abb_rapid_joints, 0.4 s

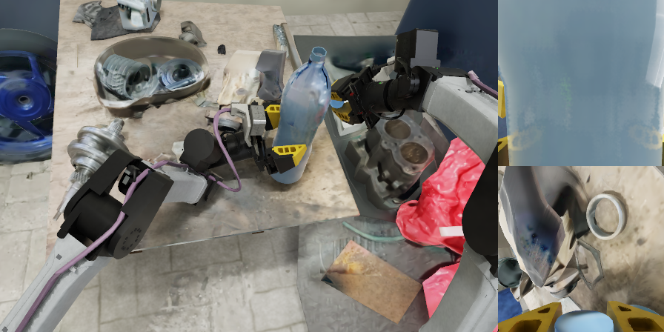R joints -4 116 91 -30 -32 49, 509 -251 148, 52 50 -69, -45 -53 -72, 26. L joints -37 160 105 86 45 -23, 426 -158 152, 6 -93 36, -100 -6 0, 77. Camera -2 8 700, 53 -11 -84, -6 -99 9
T_ROB_R: MoveAbsJ [-3.5,115.6,91.2,-30.5,-32.1,49.0], vmax, fine, tool0;
T_ROB_R: g_MoveTo 26.5;
T_ROB_L: MoveAbsJ [-36.9,159.9,104.9,85.9,45.3,-23.3], vmax, fine, tool0;
T_ROB_L: g_MoveTo 76.9;

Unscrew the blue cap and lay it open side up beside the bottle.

T_ROB_R: MoveAbsJ [-3.6,122.7,97.0,-50.8,-31.9,53.0], vmax, fine, tool0;
T_ROB_R: g_MoveTo 15.4;
T_ROB_L: MoveAbsJ [-36.8,160.0,104.8,85.3,45.8,-23.5], vmax, fine, tool0;
T_ROB_L: g_MoveTo 66.4;
